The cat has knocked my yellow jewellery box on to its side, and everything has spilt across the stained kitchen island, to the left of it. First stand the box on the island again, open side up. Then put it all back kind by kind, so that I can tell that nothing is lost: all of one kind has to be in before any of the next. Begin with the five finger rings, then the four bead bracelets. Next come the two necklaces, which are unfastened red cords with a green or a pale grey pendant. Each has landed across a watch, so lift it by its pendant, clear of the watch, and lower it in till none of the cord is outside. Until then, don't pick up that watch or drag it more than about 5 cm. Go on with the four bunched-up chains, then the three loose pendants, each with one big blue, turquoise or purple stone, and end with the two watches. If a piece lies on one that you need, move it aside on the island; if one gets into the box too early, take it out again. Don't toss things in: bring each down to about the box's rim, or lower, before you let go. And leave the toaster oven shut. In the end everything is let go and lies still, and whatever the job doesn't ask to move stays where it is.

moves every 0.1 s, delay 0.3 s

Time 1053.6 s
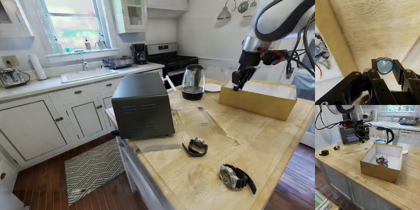C528 R598557398496599515411503454030e633438289

R522502546
R522502547499501501490
R522504547500501501490
R523505547
R523506546500501500490
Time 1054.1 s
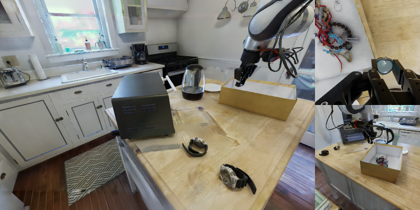C528 R607558412497599515411505455030e631441297

R520517542
R516527538
R512533533500501501490
R507527526
R501525520
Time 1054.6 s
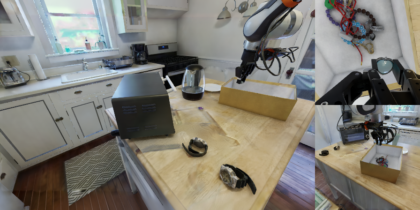C528 R617560426499599515410506456030e628447308

R497521516
R495520512502500502490
R495518510
R496515510502501502490
R496512510502501503490
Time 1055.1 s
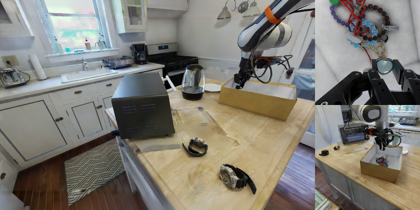C528 R621571431500599513410506456030e626453317

R496510510502501503490
R496509510503500503490
R496509509503500502490
R496509509503500502490
R496507508503500502521
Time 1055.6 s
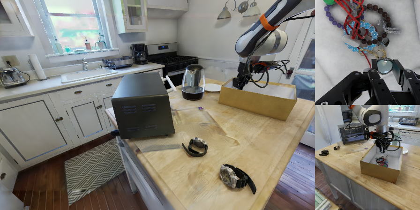C528 R620576431500599512410505457030e625456319

R496504508503500502521
R496501508503500503521
R496499508503500503513
R497499508503501503500
R497499508503501502500
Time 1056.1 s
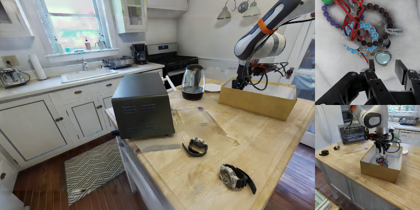C528 R620579432500599512410505456042e625457321

R497500506
R498501504
R499501502
hold
hold
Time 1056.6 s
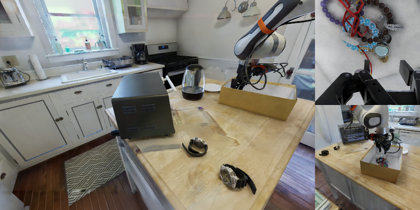C528 R620579433498599514410504457051e625457321

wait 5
R495478498
R491456497501500500500
R479442491
R470435483499501501500
R464449476498502500500
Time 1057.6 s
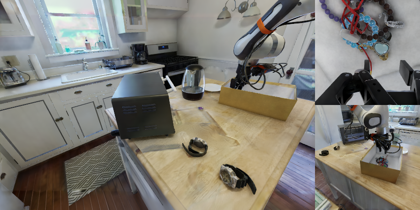C528 R619577435498599515410505457051e624457320

R462466474497503500500
R465482473497503499500
R466496473497503498500
R466502473497503498500
R465503473497503498500
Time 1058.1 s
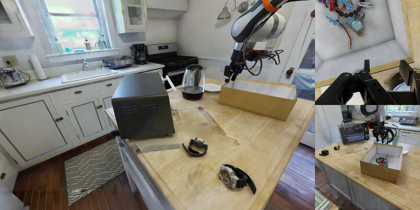C528 R604559433493598517410501456051e623451313

R465506474498503498500
R465509475498503498500
R466512477499503498500
R467517480499503499500
R468522483500503499500
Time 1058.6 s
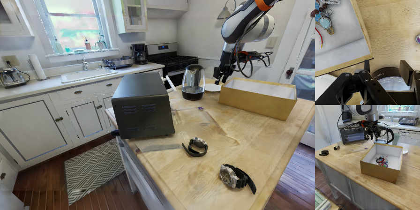C528 R587560426492599515410499456051e619450310

R469525485500503498500
R470530486500504498500
R471532486500504499500
R472533488500503499500
R479537490497503497500
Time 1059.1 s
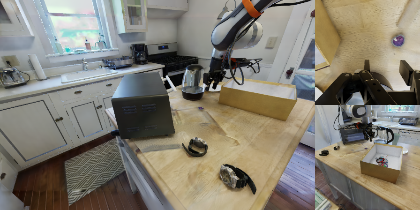C528 R572567419491599513410498457051e615452310

R486537493495503496500
R491535497494503496500
R494530500494503496500
R496521501495503497500
R498516501495503497500
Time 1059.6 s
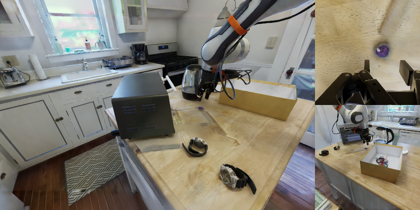C528 R562580414493599511410498457051e609457313

R499513500494503497500
R501512499494503497500
R501510499495503498500
R502510500495503498500
R502509499495503498500
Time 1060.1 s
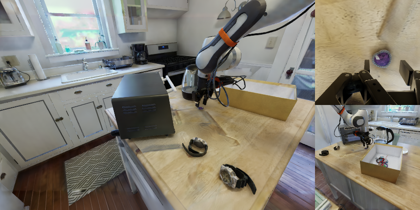C528 R560588414496600506410499457051e605463317

R502507499496503498500
R502505499496503498500
R502504499496504499500
R502503499496504499500
R502502499497504499500
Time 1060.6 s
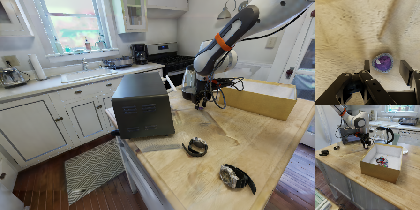C528 R560592414498600503410500457051e603466319

R502502498497503499500
R502501498497503499500
R502500497497503499500
R502499498498503499500
R503499498498503499500
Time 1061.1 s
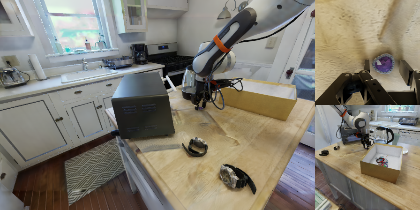C528 R560593415499600502410500457051e603467320

R503499498498503499500
R503499499
R502499500
hold
hold
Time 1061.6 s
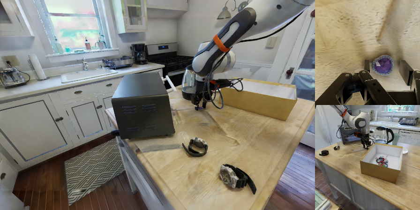C528 R560593414499600500409499459051e603468321

hold
R501501500501499500460
R501501500500499500460
R501501500500500500460
R501500500500500500463
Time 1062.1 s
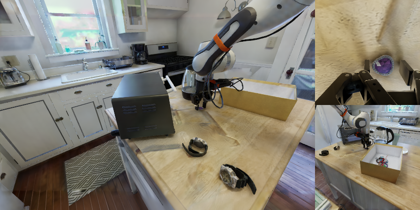C528 R560593414500600499408500460049e603468321

R500501500500500500467
R500501500500500500467
R500501500500500500467
hold
hold
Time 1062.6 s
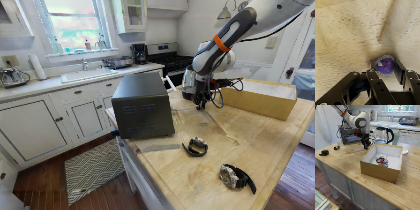C528 R561593414500600500408500460034e604467321

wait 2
R501481500506500503490
R501461501511500506490
R507443502513500507490
R515431498512499506490
R527428498508499504490
R536432500505499502490
R543437502503499501490
R545442502
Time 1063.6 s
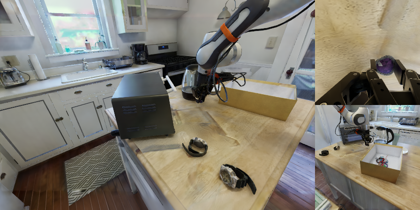C528 R561581418494599511408499460034e607461317

R533459498
R520475494
R509489490
R504497490499497499490
R503498490499497499490
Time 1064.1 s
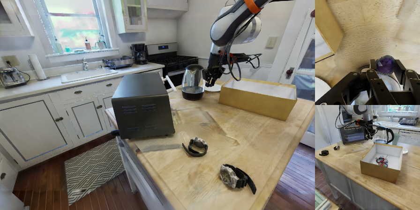C528 R574559423493599515408499462034e616451310

R503497491
R502495493
R502495494
R502495496
R502497498
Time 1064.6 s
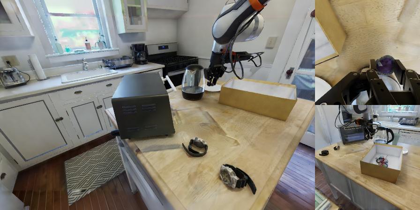C528 R574560422494599514408500460034e617450309

hold
hold
R499502501
R499502501
R498501502
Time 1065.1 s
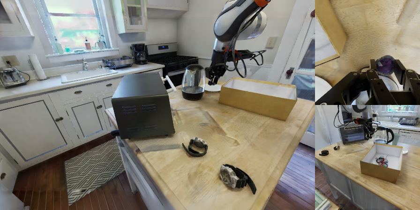C528 R575558420494599514409500459034e618449307

R499501502
R499501502
R499501502
R499501502
R499501502
R513501508
R527501513501501500490
R539501518501502499490
R535502516
R536502516
R536502517
R540502518500501500490
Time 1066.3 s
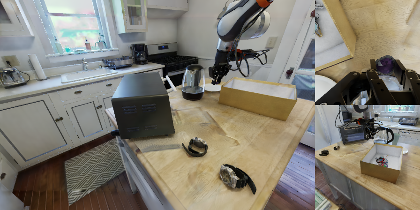C528 R582558423495599514408501461034e619449308

R532502516
R532502518
R533502519500501501490
R537502522
R530501519
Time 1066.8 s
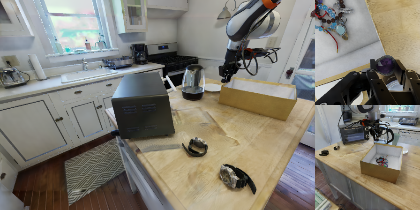C528 R597558428497599515408503462034e622449310

R531502520500501501490
R533503520
R537503521500501501490
R530503519
R528513518499501501490
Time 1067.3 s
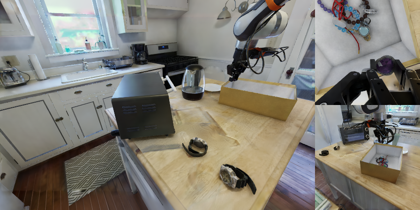C528 R611558433498599516407504463034e625451313

R525523517
R525530517499501501490
R520526516
R512527516
R504525514
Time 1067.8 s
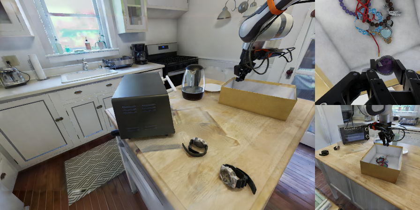C528 R625563438500599515407505464034e627453317

R499525512
R497523511501501502490
R497520510
R497516510502501502490
R497513511502501503490
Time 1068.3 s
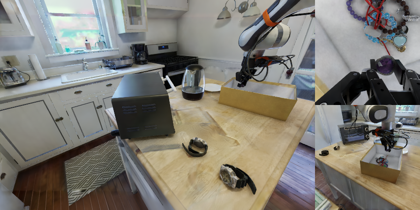C528 R629571439501599513407505465034e627457322

R497512510502501503490
R497511510502501503490
R497512509502500503490
R497510509502500503490
R496507509501500503514
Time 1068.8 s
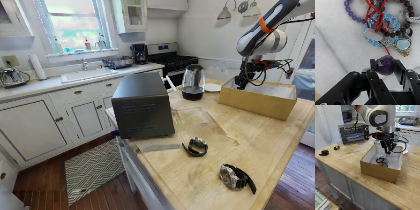C528 R629576439501599513406506465034e626460324

R496505509502500503512
R496503509502500503512
R497502509502500503505
R497502508502500503500
R498503507
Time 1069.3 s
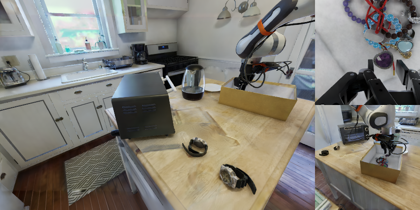C528 R629578440501599513406506465043e626461325

R499503505
R499502503
hold
hold
hold
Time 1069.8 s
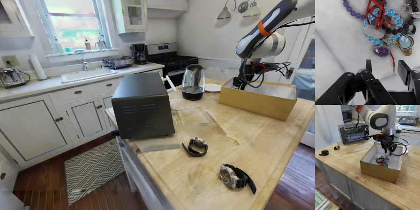C528 R628579442499599514406504465046e627461326

hold
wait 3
R498476495503501500500
R496453492506501501500
R487439476505501501500
R480434458
